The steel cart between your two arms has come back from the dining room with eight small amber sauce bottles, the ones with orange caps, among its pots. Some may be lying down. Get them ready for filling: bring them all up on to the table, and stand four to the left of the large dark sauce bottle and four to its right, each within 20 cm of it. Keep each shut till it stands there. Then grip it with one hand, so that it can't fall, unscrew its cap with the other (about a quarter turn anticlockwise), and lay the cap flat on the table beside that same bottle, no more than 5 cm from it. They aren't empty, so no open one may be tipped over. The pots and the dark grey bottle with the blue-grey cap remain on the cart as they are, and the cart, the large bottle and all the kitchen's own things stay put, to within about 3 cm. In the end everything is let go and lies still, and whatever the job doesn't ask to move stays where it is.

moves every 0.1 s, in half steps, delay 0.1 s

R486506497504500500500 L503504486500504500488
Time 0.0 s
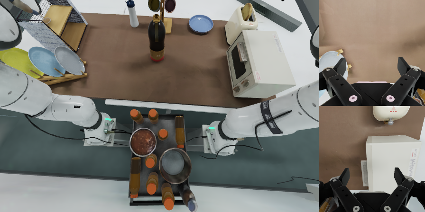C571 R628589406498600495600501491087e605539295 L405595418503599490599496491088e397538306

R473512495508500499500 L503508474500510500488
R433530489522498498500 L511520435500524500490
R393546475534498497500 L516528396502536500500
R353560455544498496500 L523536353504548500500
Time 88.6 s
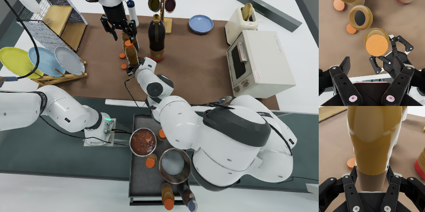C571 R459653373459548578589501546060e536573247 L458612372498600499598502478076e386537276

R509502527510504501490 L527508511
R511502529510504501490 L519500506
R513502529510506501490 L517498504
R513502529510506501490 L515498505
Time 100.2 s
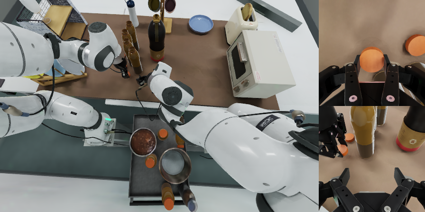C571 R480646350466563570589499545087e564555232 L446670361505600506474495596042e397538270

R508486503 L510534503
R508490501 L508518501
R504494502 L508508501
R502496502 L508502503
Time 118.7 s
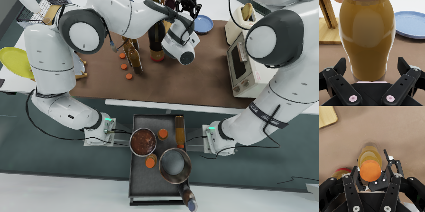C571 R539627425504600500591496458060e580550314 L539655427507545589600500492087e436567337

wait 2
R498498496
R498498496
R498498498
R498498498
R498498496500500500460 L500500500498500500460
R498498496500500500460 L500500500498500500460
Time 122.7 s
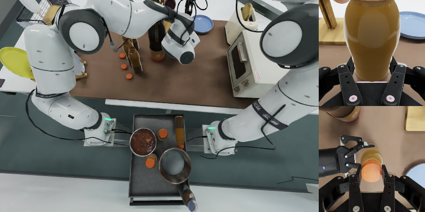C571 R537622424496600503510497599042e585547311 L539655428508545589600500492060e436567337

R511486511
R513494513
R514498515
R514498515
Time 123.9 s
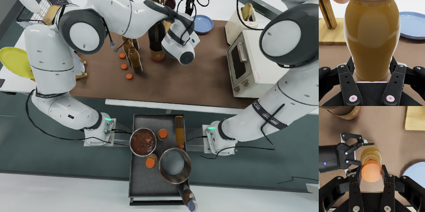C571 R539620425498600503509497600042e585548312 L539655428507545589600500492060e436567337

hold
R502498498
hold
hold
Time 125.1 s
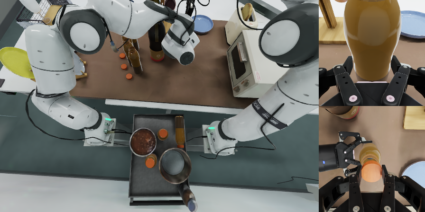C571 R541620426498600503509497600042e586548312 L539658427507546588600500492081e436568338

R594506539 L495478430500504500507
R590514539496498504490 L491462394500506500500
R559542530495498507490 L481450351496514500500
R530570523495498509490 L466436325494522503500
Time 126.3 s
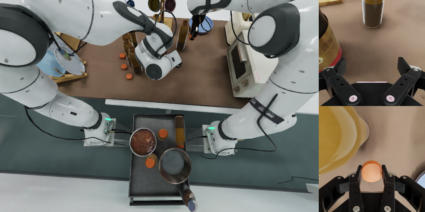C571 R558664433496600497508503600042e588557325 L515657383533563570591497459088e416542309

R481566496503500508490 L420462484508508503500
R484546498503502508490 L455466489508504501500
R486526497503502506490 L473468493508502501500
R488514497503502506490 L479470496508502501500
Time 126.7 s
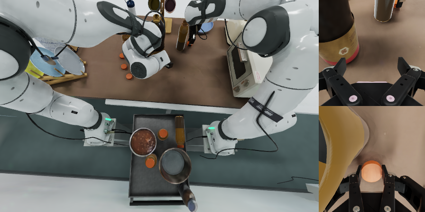C571 R557673432495600497508503600042e588559328 L507656381534564569590498457088e412539301

R488508499503502506490 L482468498508502501500
R488506499503502506490 L482468498508502501500
R488506499503502506490 L482468498508502501500
R488506499503502506490 L484468502508502501500
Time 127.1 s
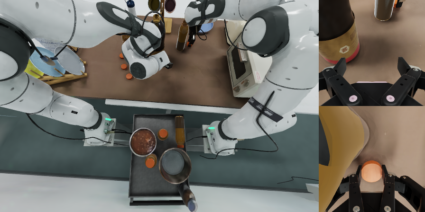C571 R557673432495600497508503600042e587560328 L506656381534564569590499457088e412539299

R492506499 L488470503508502499500
R496504498 L496478502506500499500
L500488502
L504498500
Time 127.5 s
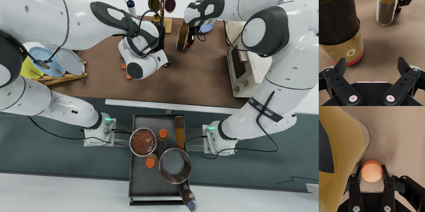C571 R555674432493600498509503600042e587560328 L504651381534561571590501456088e411538295

L504504502
L504506504
L504506504
L504506502
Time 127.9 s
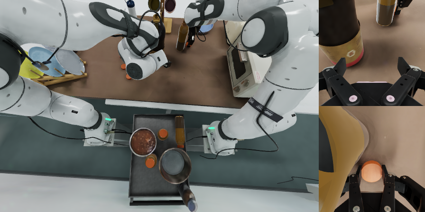C571 R556674432493600498509502600042e587560328 L504651381534561571590500456088e410538294

L506506501
L506506501
L504506502
L504506502
L504506502
R500498498500500500520 L504506502
R500498498500500500520 L504506502
R500498498500500500520 L504504504
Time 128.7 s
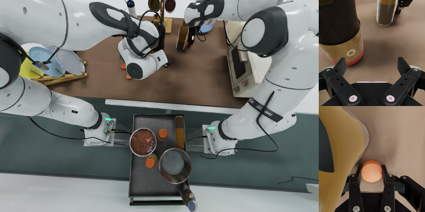C571 R556674432493600498509502600049e587560328 L504652381534562571590500457088e411538295

R500498498500500500513 L504500504
L504498504
L504498502
hold
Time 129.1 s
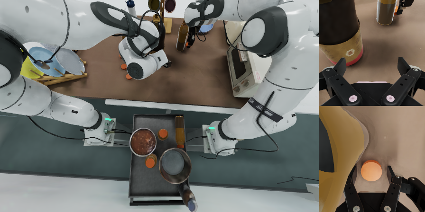C571 R555674433493600498509502600062e587559327 L505652381534562571590499457088e411538296

hold
hold
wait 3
R502484500
R504468500
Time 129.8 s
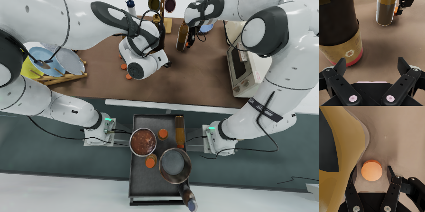C571 R556674432493600498509502600062e587559327 L505652381534562571590500457088e411538296

R513450491
R522436478
R542432439
R559434406498504500500
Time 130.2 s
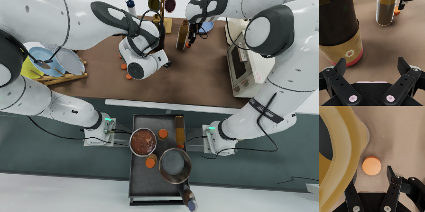C571 R557666431493600499509501600062e588555322 L505652381534562571590500457088e411538296

R553440364496520500514
R542442335498538500514
R502450319500562498513
R469460312502582498500
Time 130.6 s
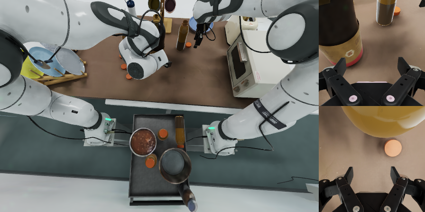C571 R563658412493600498523504597076e592545307 L505652381534562571590500457088e411538296

R442468309502594496500
R431472314504598496500
R431472320504600496500
R436472328503602494500
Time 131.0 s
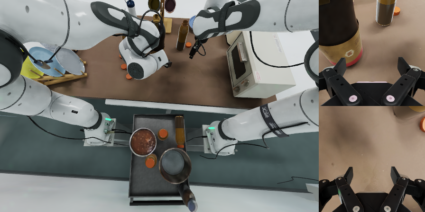C571 R552655383493600499566505575076e595537285 L505652381534562571590500457088e411538296

R439470331505602493500
R439468335505602493500
R437466334504602496500
R435462332502602496500
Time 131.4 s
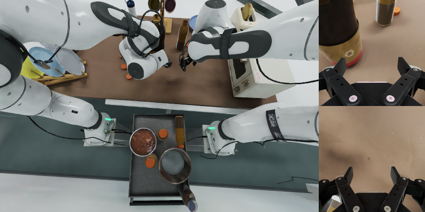C571 R542653357497600501595503532076e598536265 L505652381534562571590500457088e411538296

R435460332502604498500
R433458334504604498500
R433458336504602498500
R431458336504602498500e528552364
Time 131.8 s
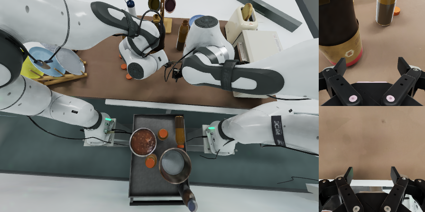C571 R531650331499600500598501479076e602539246 L505652381534562571590500457088e411538296

R431458336504602498500e529558372
R429458336504602498500
R429460336506602497500
R425458335504602500500
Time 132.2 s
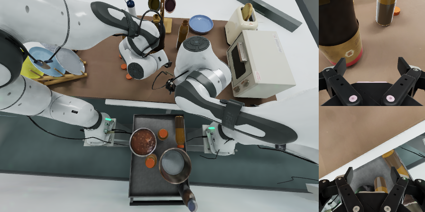C571 R521647305500600498574499432076e607546231 L505652381534562571590500457088e411538296

R423460333504594500500
R418464329504586500500
R425480337504564500500
R430494344504544500500
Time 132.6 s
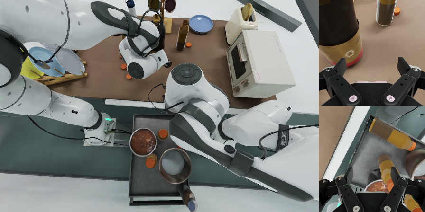C571 R511646280500600498536498407076e611553221 L505652381534562571590500457088e411538296

R447500379504524500500
R459500410504512500500
R470492445
R474484466
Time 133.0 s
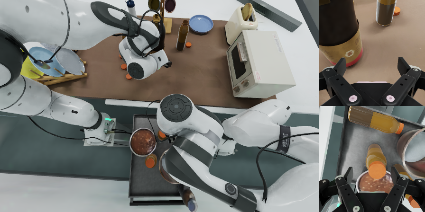C571 R507649266501600499526499404076e613556217 L505652381534562571590500457088e411538296

R475480476
R476480478
R476480478
R476480478
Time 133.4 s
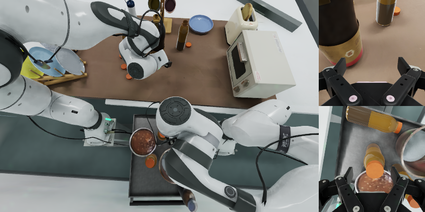C571 R506649266500600499526499403076e613557217 L505652381534562571590500457088e411538296

R480482480
R487488487
R495494494
R500498502
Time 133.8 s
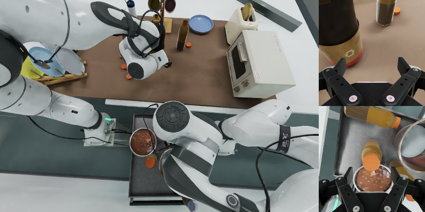C571 R503646263499600500526500403076e613557217 L505652381534562571590500457088e411538296

R503500508
R503500506
R502500504
hold
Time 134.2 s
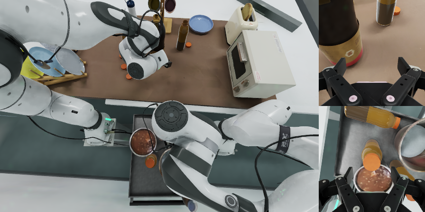C571 R503646263500600500525500403076e612557216 L505652381534562571590500457088e411538296

hold
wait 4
R502510500
R502520500
R502542500
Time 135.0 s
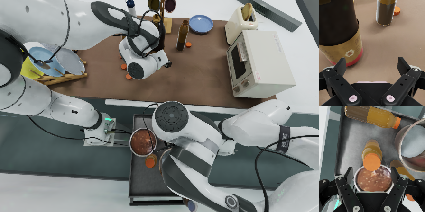C571 R503647263500600500526500403076e612558216 L505652381534562571590500457088e411538296

R502564504
R501566510
R499558510
R499538508
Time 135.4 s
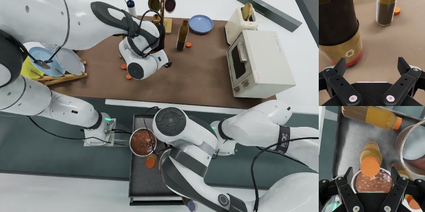C571 R504654263500600502525502403076e611559214 L505652381534562571590500457088e411538296

R496522502
R494514499
R494510497
R494510497494498501460
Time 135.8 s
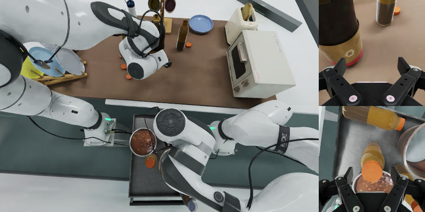C571 R504656264500600503525502403076e610559214 L505652381534562571590500457088e411538296

R496510496494498501460
R497510494494498499460
R497508492494498499460
R499504494496500498460
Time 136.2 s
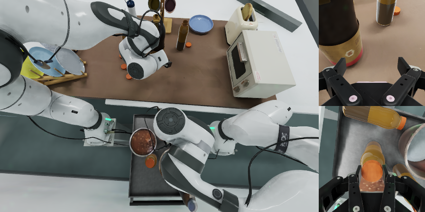C571 R503656264499600501526501403042e609557215 L505652381534562571590500457088e411538296

R503506494498500498460
R505506493498500498460
R505506493500498498460
R505506493
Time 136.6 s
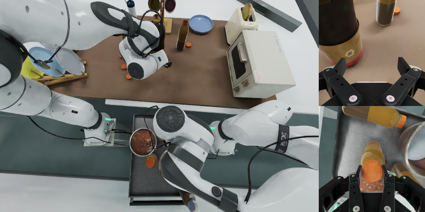C571 R503656264499600500526501403042e610556217 L505652381534562571590500457088e411538296

R505506493
R505506493
R505506493
R510492497
R516476500
R522434504
R531390511500496498490
R524338514502488498490
R515300513506482501490
R509292513508480503490
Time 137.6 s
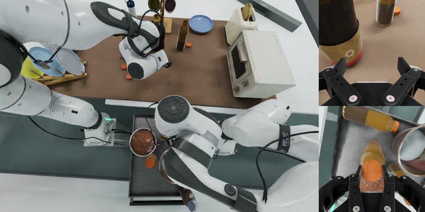C571 R506642265501600495530495405042e613554220 L505652381534562571590500457088e411538296

R512298517512480503490
R524336542514482503490
R537370565514482503490
R553412609514482501490
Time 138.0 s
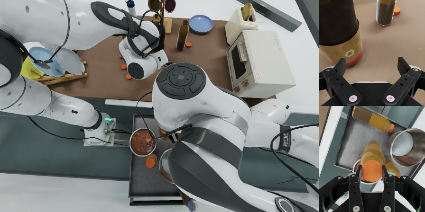C571 R506620268500600495541495409042e615553222 L505652381534562571590500457088e411538296

R569440642512482501490
R575458667510484499490
R581470681508484499490
R577478685506484499490
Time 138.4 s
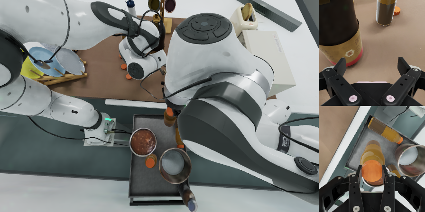C571 R515615289500600497550498414042e614550225 L505652381534562571590500457088e411538296

R569480688506484499490
R561480689506486499490e449462553
R559478689506486499490e444458566
R555476689506488497490
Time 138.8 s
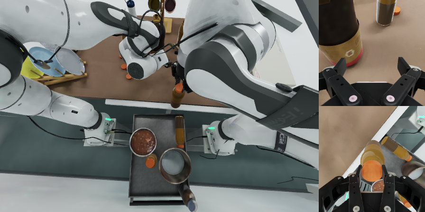C571 R524617316499600498558499418042e608545232 L505652381534562571590500457088e411538296

R552470692506488497490
R548464694504490498490
R544464699504490498490
R543464703504492498490
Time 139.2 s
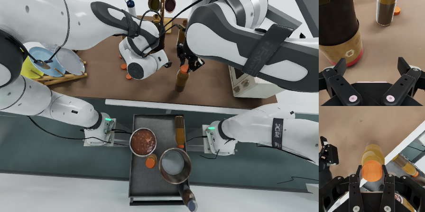C571 R531618343499600498563500423042e601539247 L505652381534562571590500457088e411538296

R541464705504492498490
R539464707504494498490 L512500499
R539464709504494498490 L524500498504500500500
R537464709504496496490 L560500496508500497500
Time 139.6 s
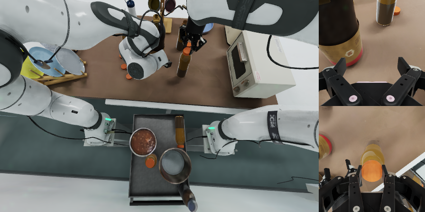C571 R536619370498600498567500426042e595536268 L505652381534562571590500457088e411538296

R537462709506498495490 L594502496512502495500
R535468683506498495490 L632510511513502493500
R532474658 L658524528511502489500
R530484616 L660540568509500489500
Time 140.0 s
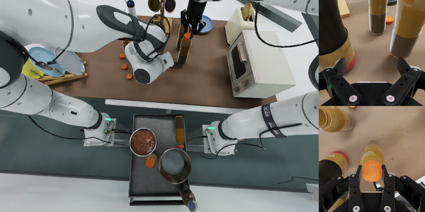C571 R539621396497600498569500427042e592538289 L517647381535553577590503457088e414540301

R528488582504502496490 L653554601507500487500
R530490553506502495490 L627560622505502489500
R530488539508502495490 L605562628503502492500
R531474531509502493490 L585554620499502494500
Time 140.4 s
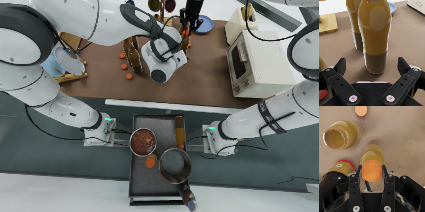C571 R539627404497600496569499428042e590541299 L533649394538546580590502457088e422546316

R531470525507502493490 L575542609
R530470523507502493490 L565532586
R528470523507502493490 L557526567
R528470523507502493490 L544528542
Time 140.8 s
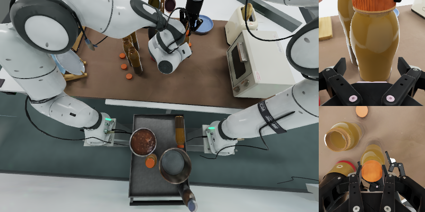C571 R539627404497600496569499428042e590541299 L540651407537545581591500459088e426553327

R528470523507502493490 L535530525
R524470520508502495490 L527532513
R516472515506504497490 L523532510
R509478505 L517532508
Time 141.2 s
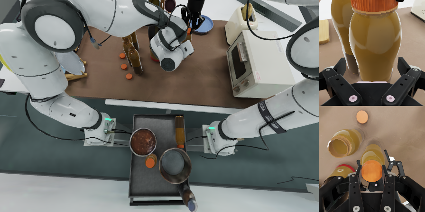C571 R542625408499600500569500428042e591541299 L543651409538545581590500457088e427556330

R504486496 L511528507
R501494492 L507520505
R503496488 L502508502
R503498488
